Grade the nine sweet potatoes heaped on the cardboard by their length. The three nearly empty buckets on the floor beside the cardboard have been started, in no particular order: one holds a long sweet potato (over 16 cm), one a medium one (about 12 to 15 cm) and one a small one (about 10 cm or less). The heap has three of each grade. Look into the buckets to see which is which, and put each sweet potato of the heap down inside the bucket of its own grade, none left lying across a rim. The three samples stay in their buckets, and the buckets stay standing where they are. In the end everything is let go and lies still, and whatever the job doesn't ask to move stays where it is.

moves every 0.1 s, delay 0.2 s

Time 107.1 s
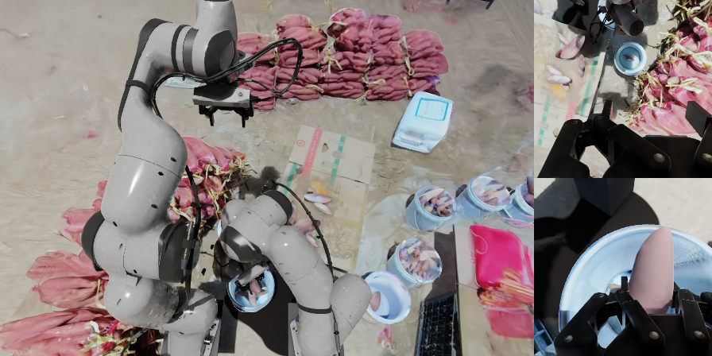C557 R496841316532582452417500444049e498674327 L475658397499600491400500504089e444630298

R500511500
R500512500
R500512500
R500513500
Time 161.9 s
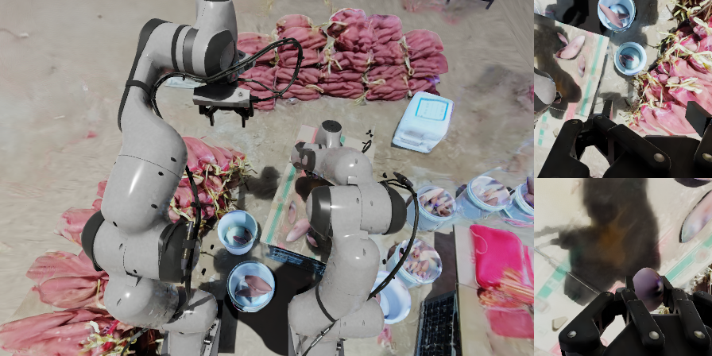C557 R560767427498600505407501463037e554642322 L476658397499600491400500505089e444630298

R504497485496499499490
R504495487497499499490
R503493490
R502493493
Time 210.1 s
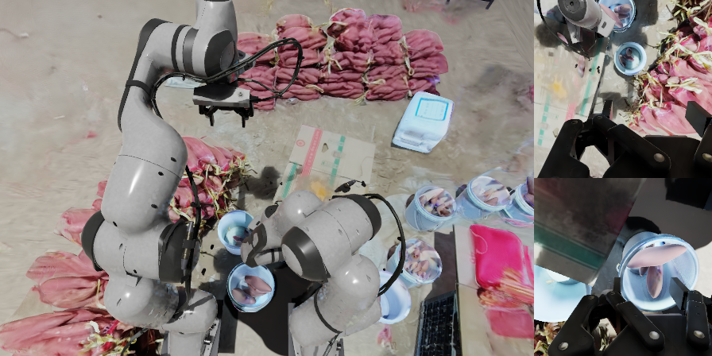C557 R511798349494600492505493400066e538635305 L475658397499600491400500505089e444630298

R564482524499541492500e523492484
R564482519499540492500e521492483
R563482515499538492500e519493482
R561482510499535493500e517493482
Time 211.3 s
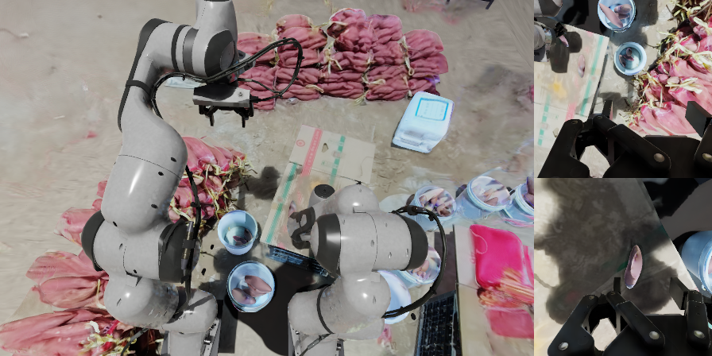C557 R557790362503600493419498441066e553632300 L475658397499600491400500505089e444630298

R503493497
R503493496
R503493496
R503493496
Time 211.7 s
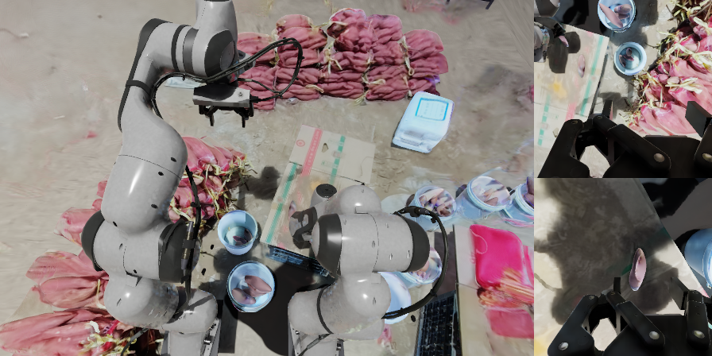C557 R558790363504600493417499444066e553632300 L475658397499600491400500505089e444630298

R502494497
R502495498
R501498499
hold
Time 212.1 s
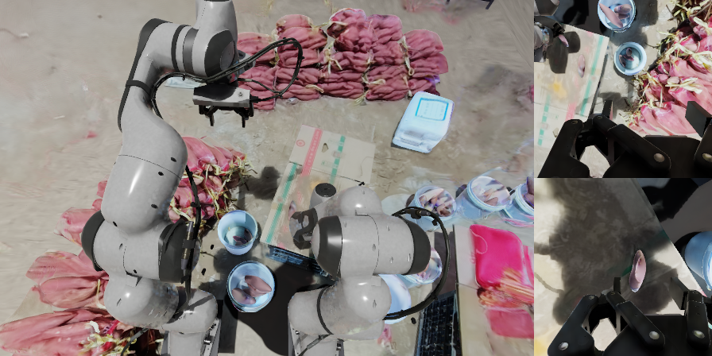C557 R559788362506600492417500444066e553631298 L475658397499600491400500505089e444630298

R500501498
R500502498
R500502498
R500502498
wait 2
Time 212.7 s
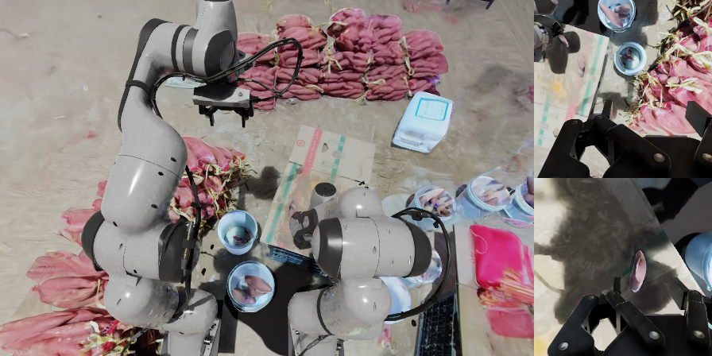C557 R559788362506599492417500444066e553631297 L475658397499600491400500505089e444630298

hold
hold
hold
hold
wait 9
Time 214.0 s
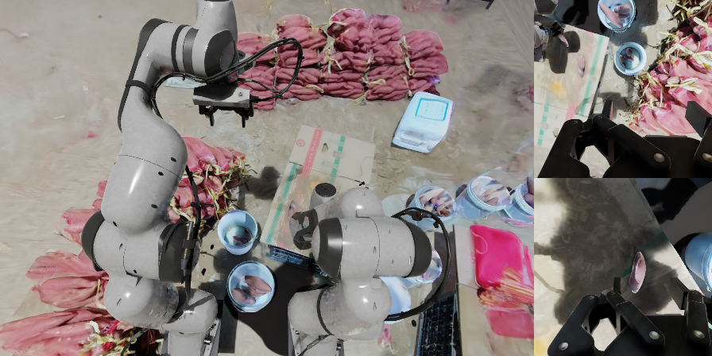C557 R559788361506599492417500444066e553631297 L475658397499600491400500505089e444630298

hold
R500516500501502501500
R500530499501504501500
R500531498500504501500
R500531497499503501500
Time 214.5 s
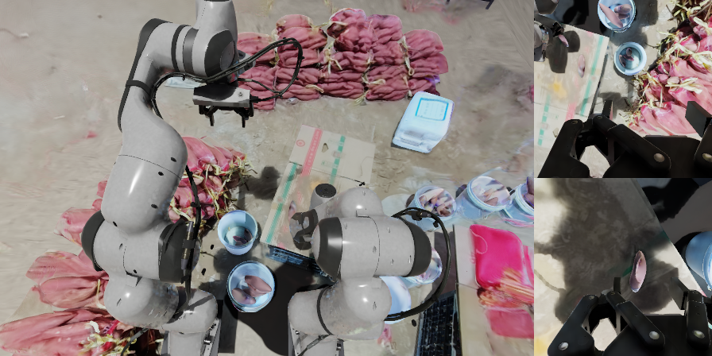C557 R559790362505600494417501444066e553632300 L475658397499600491400500505089e444630298

R500527499
R500524502
R501522504
R501522505
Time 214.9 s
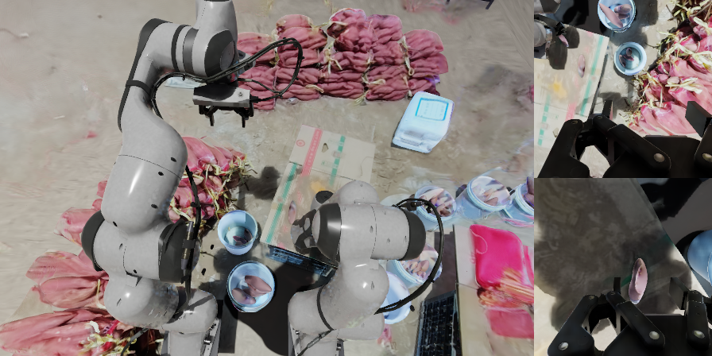C557 R559797360504600493416500446066e555634307 L475658397499600491400500505089e444630298

R500523505
R499519505
R498515505
R498510506499501499460
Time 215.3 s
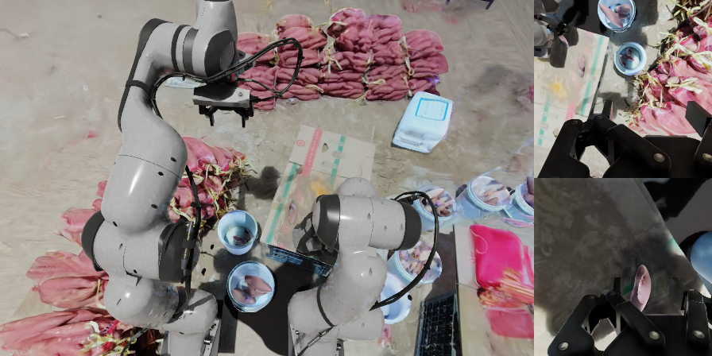C557 R560803359503600493416499446066e556637313 L475658397499600491400500505089e444630298

R498505507500501499460
R498503507500501499460
R498501506500501499460
R498501506500501499460
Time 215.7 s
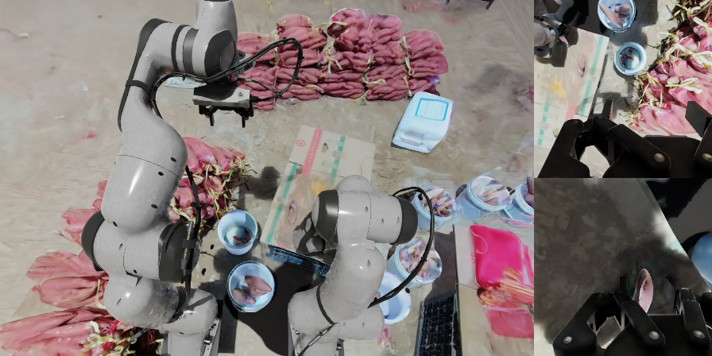C557 R560805359503600493416499446047e556639317 L475658397499600491400500505089e444630298

R497502504499500499469
R496502502499500499477
R497502501499500499478
R497502501499499500477
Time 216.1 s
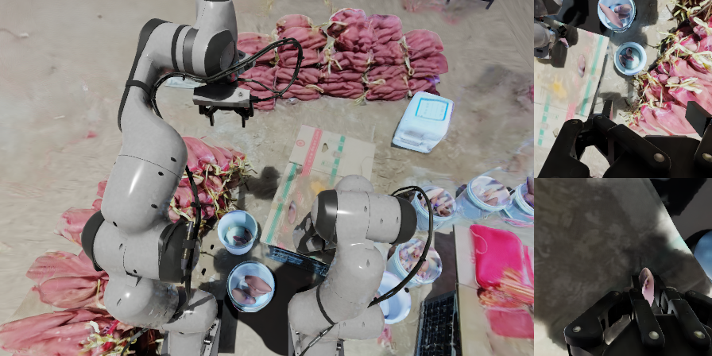C557 R560805360504600494415500447022e556639317 L475658397499600491400500505089e444630298

R498502501
R498502501
R499502501
R499502501
